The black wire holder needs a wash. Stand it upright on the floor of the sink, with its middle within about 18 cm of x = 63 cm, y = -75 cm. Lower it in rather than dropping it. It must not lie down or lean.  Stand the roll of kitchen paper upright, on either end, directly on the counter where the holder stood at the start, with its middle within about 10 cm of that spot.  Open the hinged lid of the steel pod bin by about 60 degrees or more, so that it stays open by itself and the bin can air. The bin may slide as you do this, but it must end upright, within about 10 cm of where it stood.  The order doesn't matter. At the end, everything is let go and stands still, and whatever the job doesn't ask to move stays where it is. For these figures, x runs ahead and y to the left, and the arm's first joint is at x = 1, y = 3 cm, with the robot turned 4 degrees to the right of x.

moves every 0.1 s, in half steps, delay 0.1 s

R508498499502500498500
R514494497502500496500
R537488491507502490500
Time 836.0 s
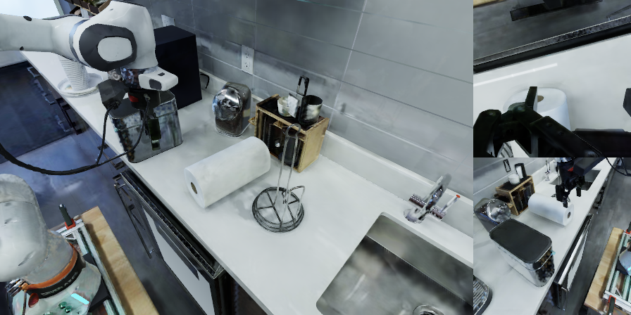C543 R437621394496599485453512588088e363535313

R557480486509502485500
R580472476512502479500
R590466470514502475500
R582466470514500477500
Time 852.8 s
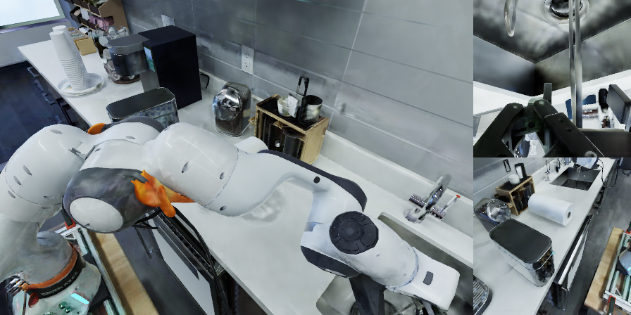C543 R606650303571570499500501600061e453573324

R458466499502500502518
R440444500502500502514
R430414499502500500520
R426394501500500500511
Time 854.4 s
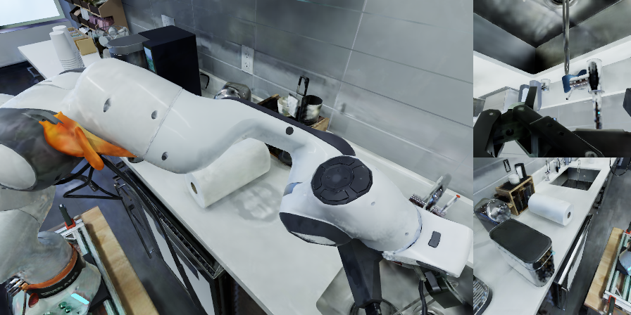C543 R592620304571571500499501600088e436553326

hold
hold
hold
R492504505504500500500
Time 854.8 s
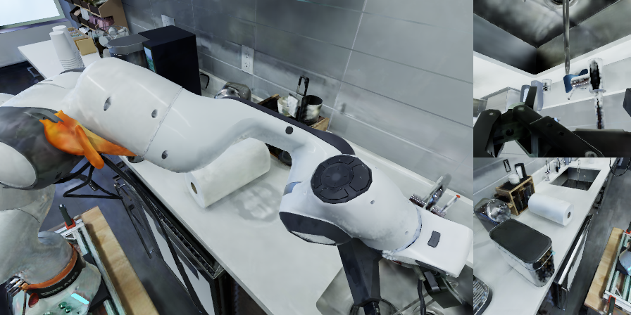C543 R592620304571571500500500600088e436552326

R481506511508498499500
R458514527516496499500
R437514542526494496500
R441506536520492495500
R429502537523492494500
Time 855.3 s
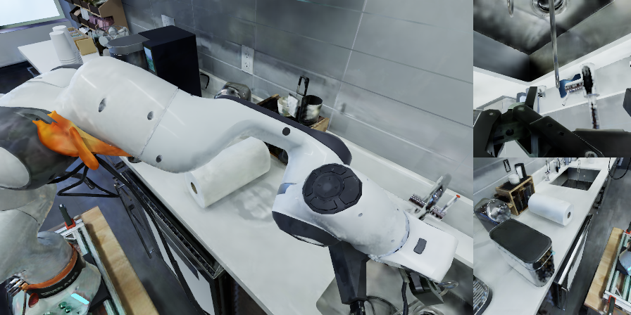C543 R588624307570571506500491600088e434551325

R421502541524492494500
R417506542524492494500
R411506542524494498500
R407508544526494500500
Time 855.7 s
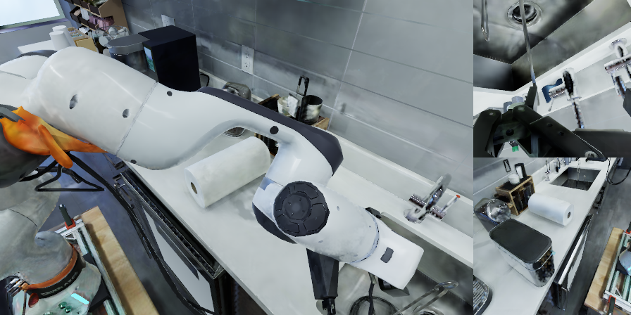C543 R579626314570569518498477597088e428546322

R402508547528494502500
R400504549530494502500
R400502547530496504500
R400498547530496504500
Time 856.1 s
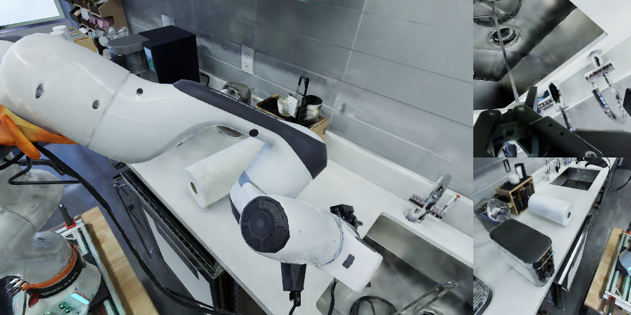C543 R566630321568567529498462593088e420541322

R425494535520496501500
R425492535520500501500
R423490539522502504500
R413492544524504506500
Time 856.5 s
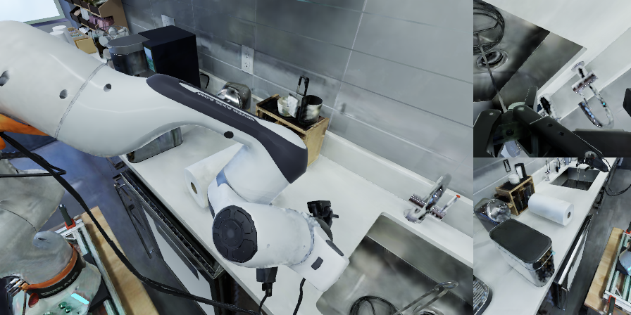C543 R555631327565566537500451587088e412537323

R432488531518502503500
R430484531520506505500
R425482535522510508500
R415482542523514510500
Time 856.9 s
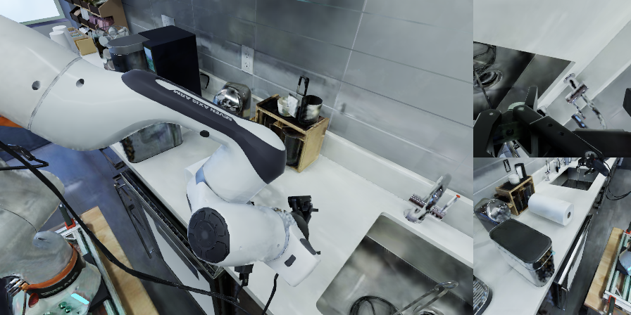C543 R544632332562566542504443582088e404535324

R434482533518512505500
R431478535518514505500
R427476539520518507500
R417476544521520510500
